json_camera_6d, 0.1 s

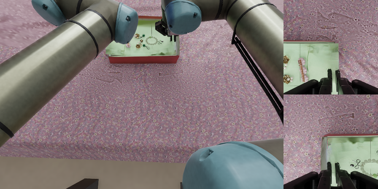R 122 -224 687, 15 28 95, -99 4 14, 9. L -130 -228 673, 1 28 96, -100 1 1, 8. Camera 683, -1 -28 -96
{"right": {"position": [0.122, -0.224, 0.687], "rotation": [-0.003, 0.959, -0.283, -0.989, 0.038, 0.140], "gripper": 0.009}, "left": {"position": [-0.130, -0.228, 0.673], "rotation": [0.008, 0.959, -0.283, -1.000, 0.012, 0.010], "gripper": 0.008}}

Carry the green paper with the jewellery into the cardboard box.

{"right": {"position": [0.119, -0.216, 0.714], "rotation": [-0.003, 0.959, -0.282, -0.976, 0.059, 0.212], "gripper": 0.000}, "left": {"position": [-0.130, -0.222, 0.689], "rotation": [0.007, 0.959, -0.284, -1.000, 0.010, 0.009], "gripper": 0.000}}
